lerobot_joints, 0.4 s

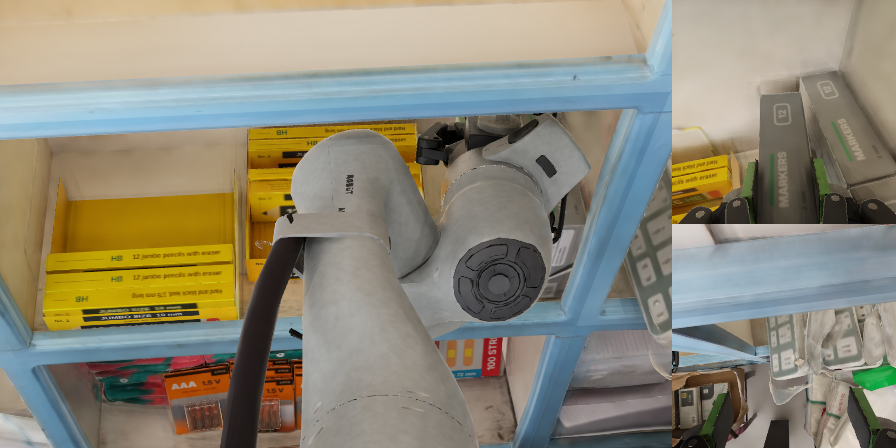R joints -3 -63 -8 -159 -4 125 -7, 350 -365 307, 50 0 -87, 1 -100 1, 88. L joints 67 -55 -108 -122 -4 182 -60, 555 -167 135, 87 -7 -50, -8 -100 0, 42. Camera -130 -36 941, 57 2 -82, 4 -100 0
{"right_j1.pos": -2.9, "right_j2.pos": -63.2, "right_j3.pos": -8.2, "right_j4.pos": -159.4, "right_j5.pos": -4.3, "right_j6.pos": 125.5, "right_j7.pos": -6.6, "right_grip.pos": 100, "left_j1.pos": 67.0, "left_j2.pos": -55.1, "left_j3.pos": -107.6, "left_j4.pos": -122.5, "left_j5.pos": -4.2, "left_j6.pos": 182.0, "left_j7.pos": -59.9, "left_grip.pos": 48}

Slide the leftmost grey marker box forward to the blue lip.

{"right_j1.pos": -2.9, "right_j2.pos": -63.2, "right_j3.pos": -8.2, "right_j4.pos": -159.4, "right_j5.pos": -4.3, "right_j6.pos": 125.5, "right_j7.pos": -6.6, "right_grip.pos": 100, "left_j1.pos": 65.5, "left_j2.pos": -55.2, "left_j3.pos": -106.3, "left_j4.pos": -123.6, "left_j5.pos": -4.3, "left_j6.pos": 182.1, "left_j7.pos": -59.9, "left_grip.pos": 2}
